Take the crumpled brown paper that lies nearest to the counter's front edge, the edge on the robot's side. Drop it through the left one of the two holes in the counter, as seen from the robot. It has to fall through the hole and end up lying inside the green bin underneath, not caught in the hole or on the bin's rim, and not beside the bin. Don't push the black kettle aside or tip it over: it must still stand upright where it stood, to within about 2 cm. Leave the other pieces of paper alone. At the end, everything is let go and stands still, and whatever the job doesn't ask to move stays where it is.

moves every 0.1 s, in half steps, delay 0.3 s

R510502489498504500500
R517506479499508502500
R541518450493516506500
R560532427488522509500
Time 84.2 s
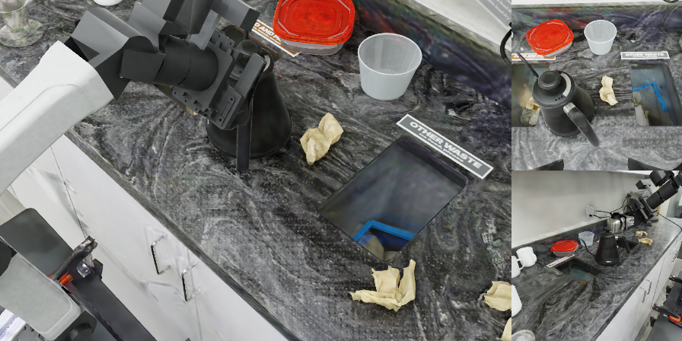C550 R494657410551567554571502430074

R574556403478524518500
R580580391472520528500
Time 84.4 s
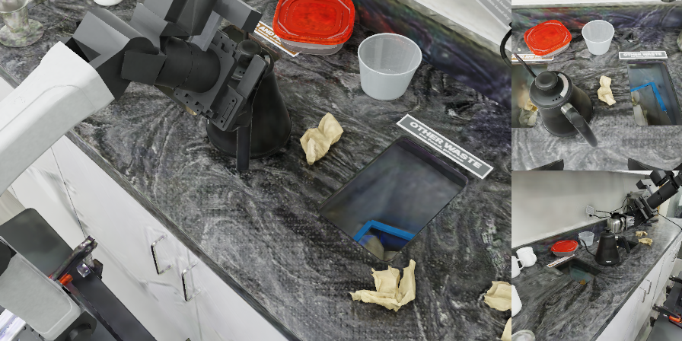C550 R496657408553567552569502428074

R577606388467516541500
R570620385467512548500
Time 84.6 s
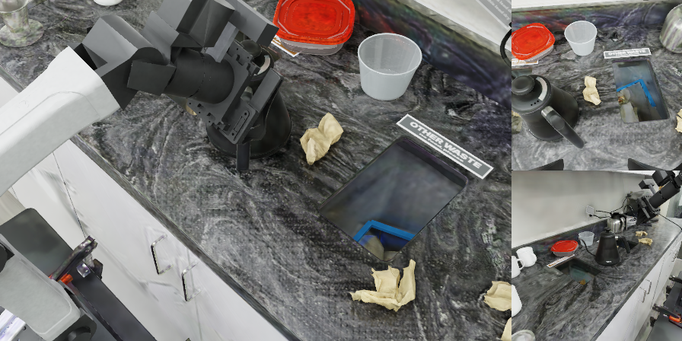C550 R502658402557567547563501422074

R561622392470508551500
R558620396475504550500
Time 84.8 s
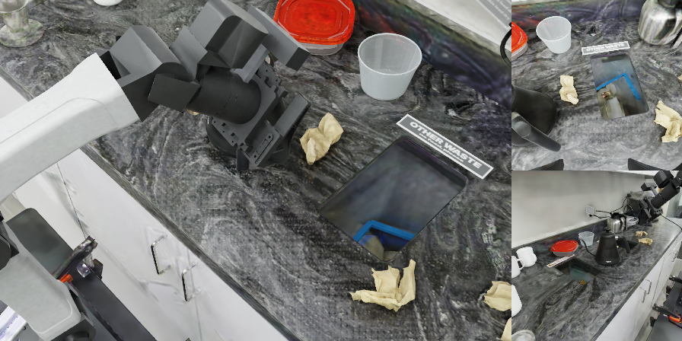C550 R511662393558572538555499417074

R554608412480502544500
R551600425485502539500
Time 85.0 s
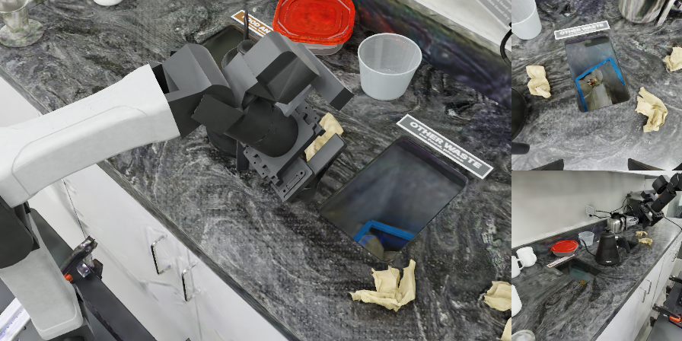C550 R519670383553580528549498413074

R533574452491498531500
R520556472496496524500
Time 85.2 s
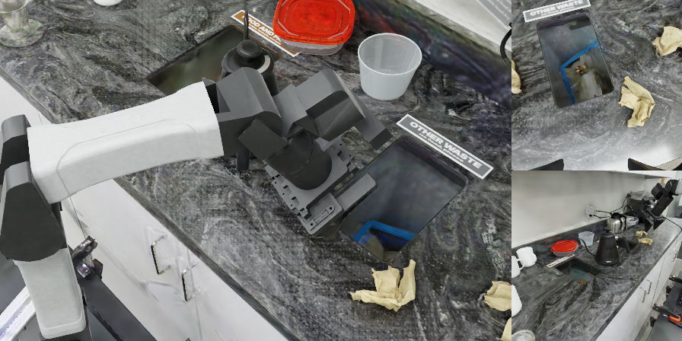C550 R526678374546586521546498411074

R497536488499494519500
R486526495498494517500
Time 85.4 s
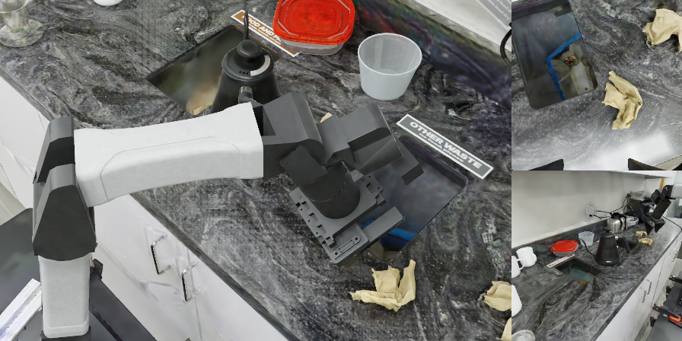C550 R532685368540590517544497410074

R481524497498496517500
R481524497498498517500
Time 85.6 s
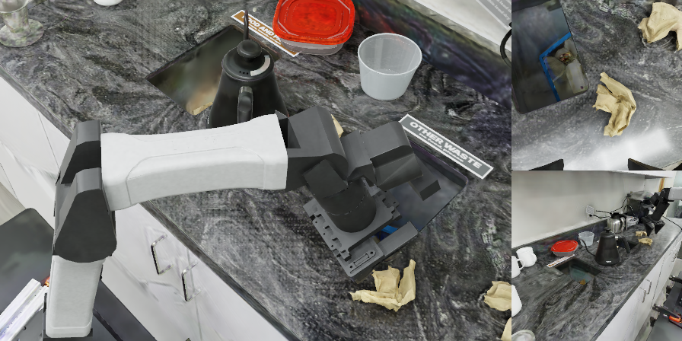C550 R535687366538591516544498410074

R481528497498498517500
R481528497498498517500
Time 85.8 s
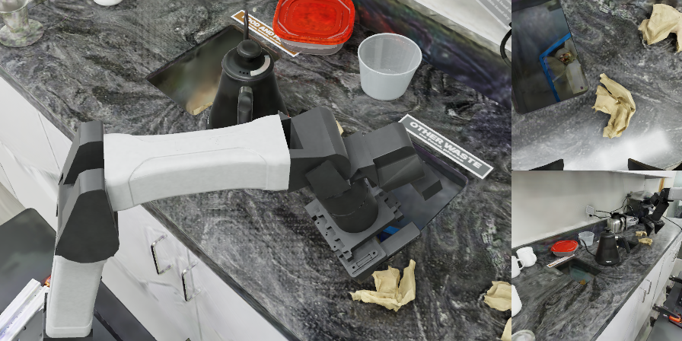C550 R536687366538591517544497410074

R483526496500498515500
R487516497501498510500
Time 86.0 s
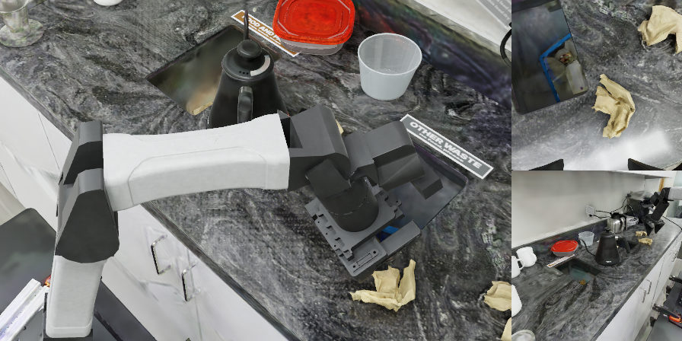C550 R536687366538591516544498410074

R491508498
R495504497
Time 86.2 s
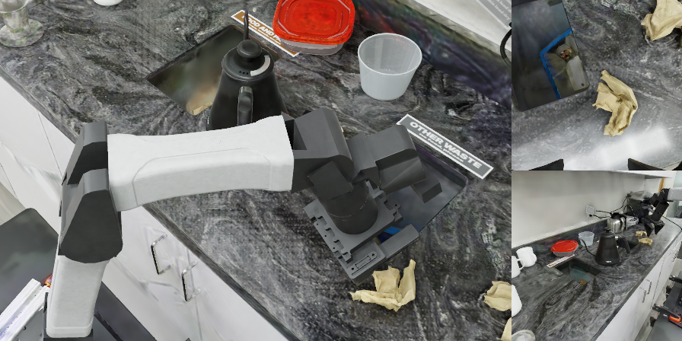C550 R535689366535592516545499411074

hold
hold
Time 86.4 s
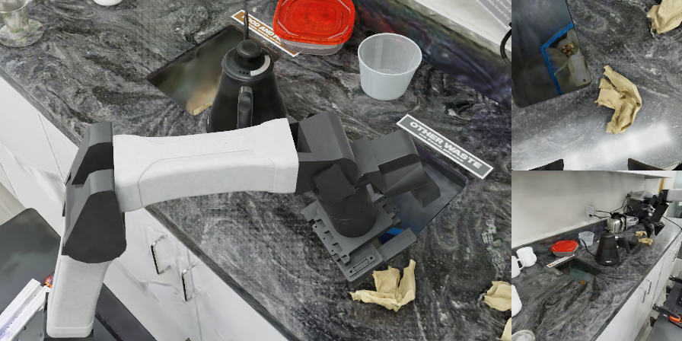C550 R533690366532593516546500411074

hold
hold
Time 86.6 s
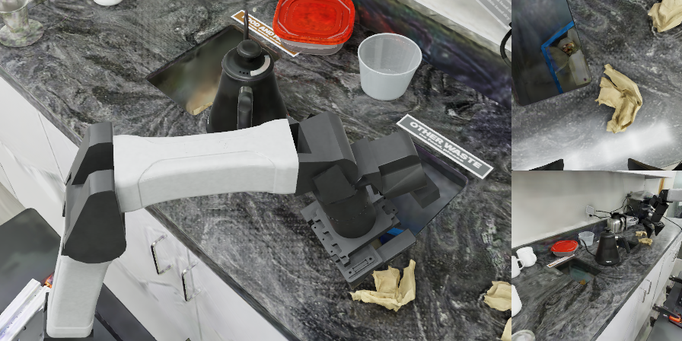C550 R533690366532593517546500411074

hold
R509506496
R520508491
R540530479500494498500
R559548473500488498500
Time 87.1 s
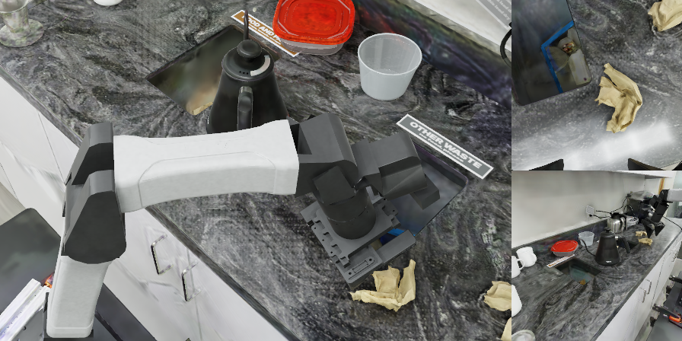C550 R533690366531593517546501411074

R574560483500486494500
R587562501501486489500
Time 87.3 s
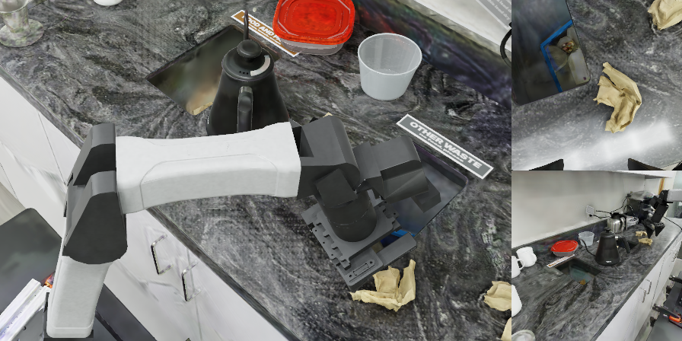C550 R533692365530594517546501411074

R583544516502490483500
R577526520501492481500
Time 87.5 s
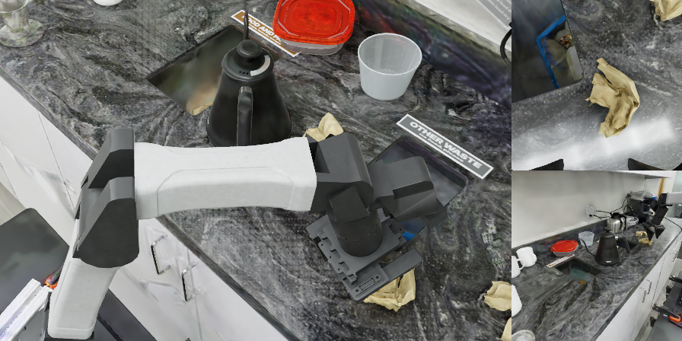C550 R535697362526595517547503412074

R569510520503496481500
R564502517503498481500
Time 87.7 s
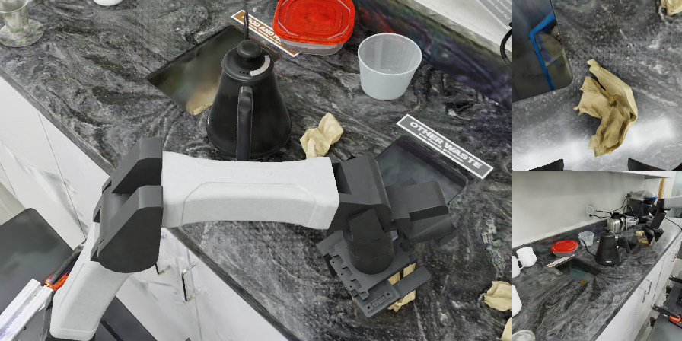C550 R539704361523596517549504413074

R553498515502498483500
R543494514502498485500
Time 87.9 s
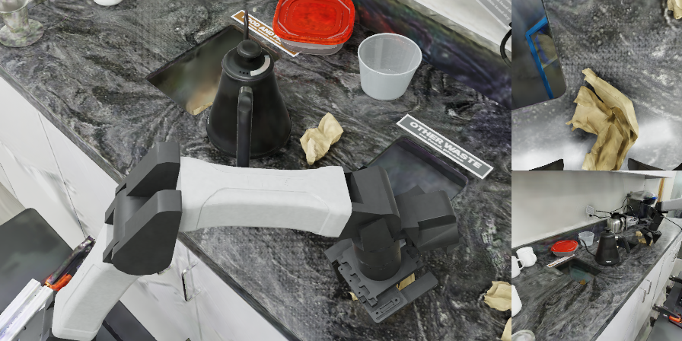C550 R542708361523596517550504414074

R538492513500498485500
R536492511500498485500
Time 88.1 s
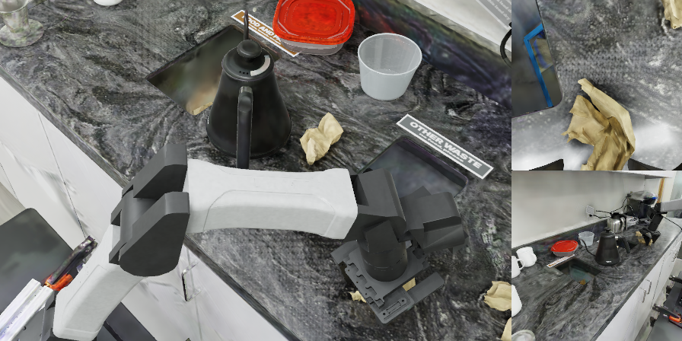C550 R544709362524595518550503414074

R536492511500498485500
R536492511500498485500
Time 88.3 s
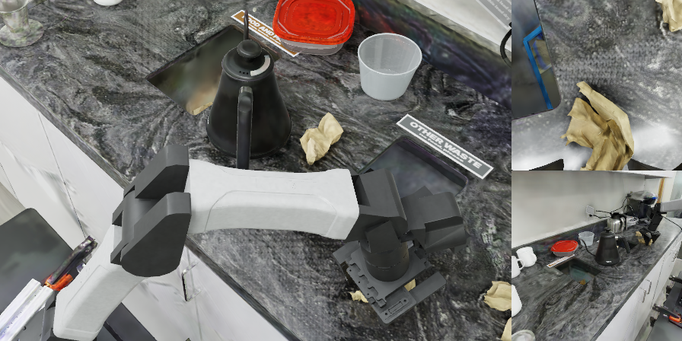C550 R545709362525595518550503414074

R530492511501498487500
R519492510500498492500
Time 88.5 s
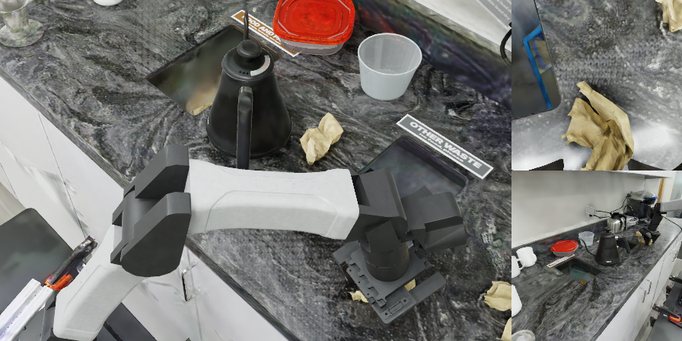C550 R545709362525595518550503414074

R508496506499498496495
R501498504500500500495
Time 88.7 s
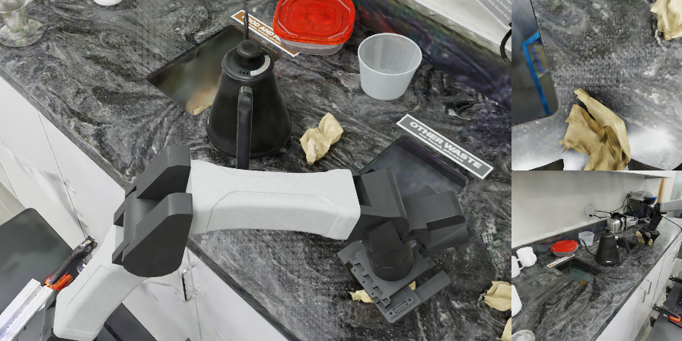C550 R547709362528594518550502414074

R496502499500500502495
R495502497499500502495
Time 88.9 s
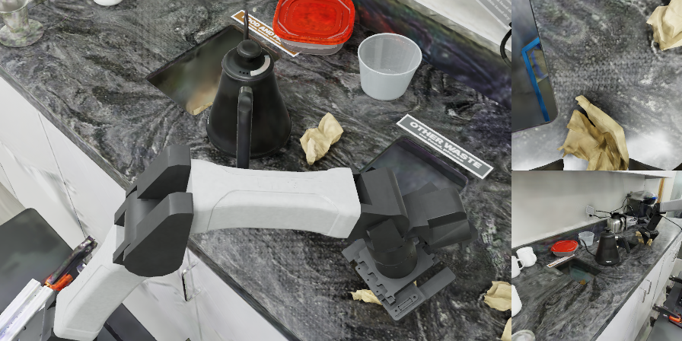C550 R549708363531593519551500414072

R495502497499500502495
R495502497499500502495
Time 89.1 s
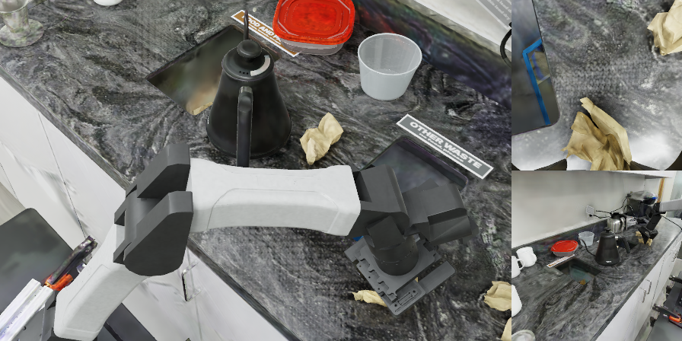C550 R550708363531593519551500414067

R495502497499500502495
R495502497499500502495
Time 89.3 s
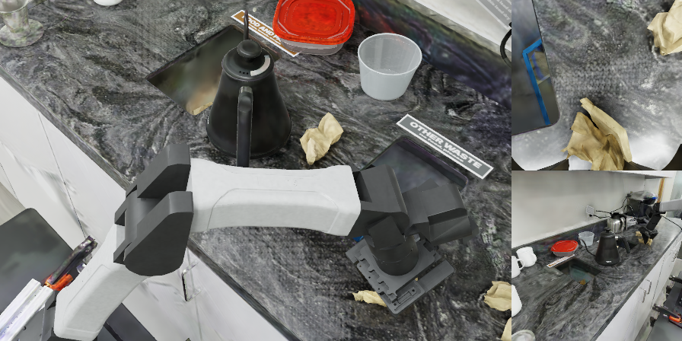C550 R550708363531593519551500414062

R495502497500502502495
R495502497500502502495
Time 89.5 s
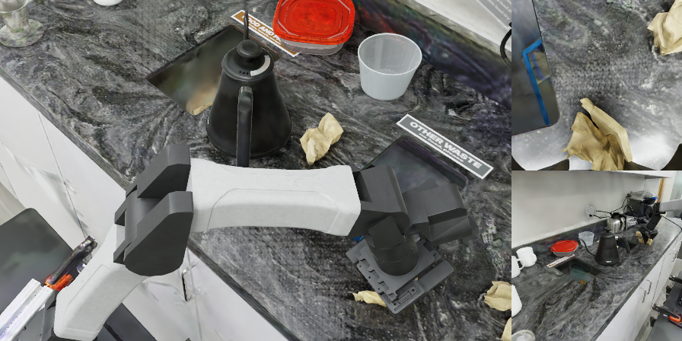C550 R550708363531593519551500414060

R495502497500502502495
R495492497500500502507
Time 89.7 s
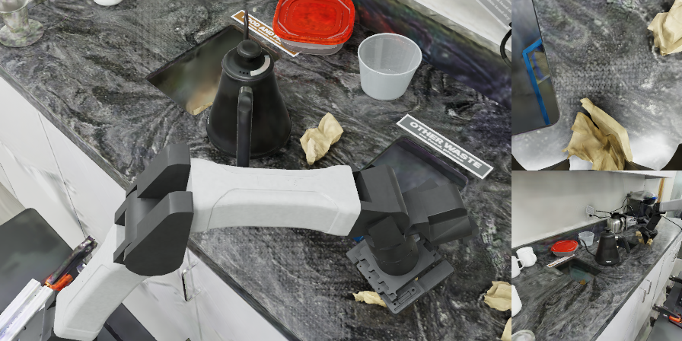C550 R550708363531593519552500414060

R495482497
R492454500
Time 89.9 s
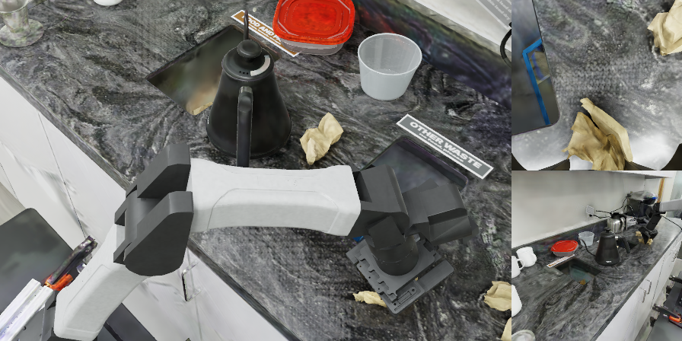C550 R550708363531593519552500414060

R486430502500502502500
R472416505
